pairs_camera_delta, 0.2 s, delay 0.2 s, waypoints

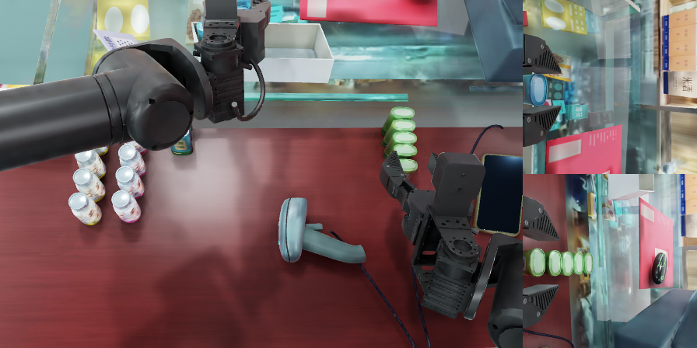R 239 -20 825, 2 -54 84, 100 5 1, 55. L -36 -259 798, -1 -56 83, 100 1 1, 39. Camera 868, 2 -37 -93

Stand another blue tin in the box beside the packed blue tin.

R: position x=+0 y=+0 z=+0 rotation rx=+0.0 ry=+0.0 rz=-0.1 grip=+1 | L: position x=-2 y=+6 z=+12 rotation rx=-0.5 ry=-0.7 rz=-0.7 grip=-11
